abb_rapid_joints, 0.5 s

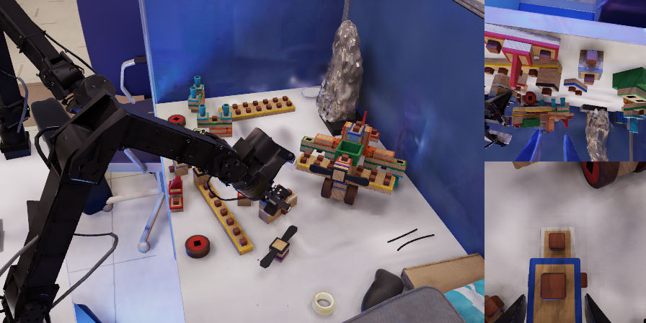R joints 11 119 82 -13 -4 -6, 513 -180 47, 57 20 -80, 33 -94 0, 46. L joints -53 90 54 -13 -31 143, 297 25 119, 70 -20 -69, 15 98 -13, 20. Camera 161 -819 740, 31 71 -63, 92 -40 0
T_ROB_R: MoveAbsJ [11.0,119.4,81.7,-13.1,-3.6,-5.9], vmax, fine, tool0;
T_ROB_R: g_MoveTo 45.7;
T_ROB_L: MoveAbsJ [-52.8,90.2,54.5,-12.8,-30.8,142.8], vmax, fine, tool0;
T_ROB_L: g_MoveTo 19.6;

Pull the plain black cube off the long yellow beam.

T_ROB_R: MoveAbsJ [10.4,108.7,77.8,-19.1,-4.0,-6.1], vmax, fine, tool0;
T_ROB_R: g_MoveTo 45.9;
T_ROB_L: g_MoveTo 20.4;
